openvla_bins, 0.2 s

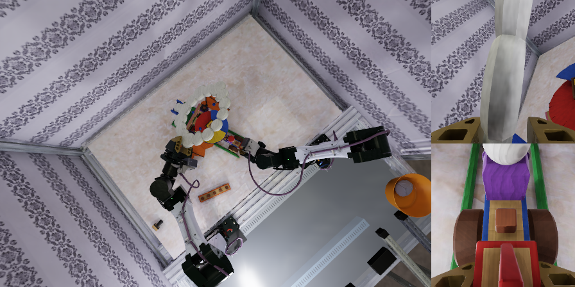R 130 17 899, -69 -30 66, 46 -88 8, 31. L -117 -12 688, 38 -92 6, 68 32 66, 29. Camera 950, -1 -11 -99

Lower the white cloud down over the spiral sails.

128 128 128 128 128 128 0 136 134 143 137 104 133 75
